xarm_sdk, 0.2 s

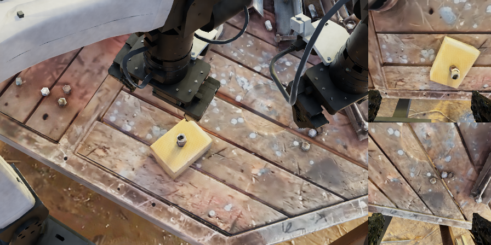R 362 -64 145, -1 -1 -100, 87 -50 -1, 93. L 254 146 126, -3 2 -100, 4 -100 -2, 93. Camera 1 3 696, 38 16 -91, 51 -86 7
right.set_servo_cartesian([362.2, -63.6, 144.7, -179.6, 0.8, 60.3])
right.set_gripper_position(845)
left.set_servo_cartesian([253.6, 145.8, 126.1, -179.0, 1.6, 2.3])
left.set_gripper_position(840)

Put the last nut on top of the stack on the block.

right.set_servo_cartesian([362.3, -63.7, 144.7, -179.6, 0.8, 60.3])
right.set_gripper_position(850)
left.set_servo_cartesian([252.7, 152.4, 144.8, -179.8, 0.3, 0.8])
left.set_gripper_position(850)
